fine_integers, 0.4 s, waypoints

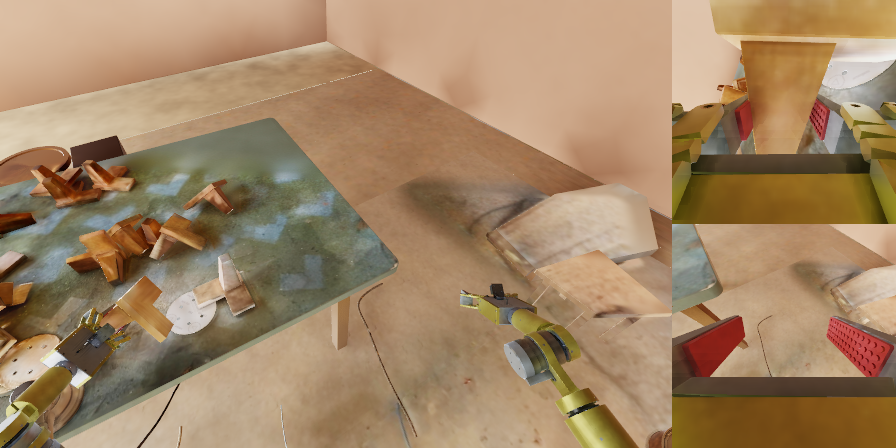R 552 -413 105, 72 0 -69, 0 -100 1, 83. L 458 565 146, 84 13 -52, -35 -60 -72, 47. Base. Camera 60 0 915, 69 0 -72, 0 -100 0
55237,-41270,10519,28872,11,12247,8300,45848,56535,14642,-21493,9659,-11056,4725,0,0,0

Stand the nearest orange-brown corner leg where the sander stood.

55227,-41284,10506,28859,29,12264,8300,45226,56519,14965,-20530,10607,-9799,360,0,0,0
